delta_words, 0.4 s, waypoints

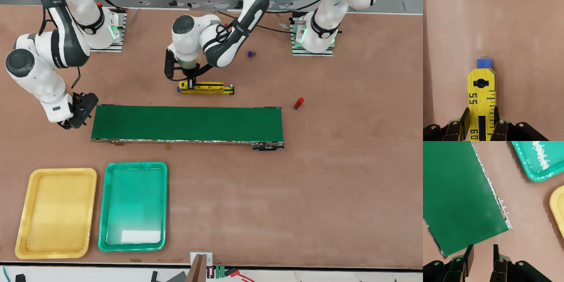R -462 875 376, 0 100 -1, -44 0 -90, 30. L -70 975 587, 2 100 0, 1 0 100, 34. Camera 1036, 1 95 32, 100 -1 0

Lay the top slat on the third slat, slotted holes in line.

R right 0 L right 3 down 11 away 3 tipnear 1 tipleft 1 close 34
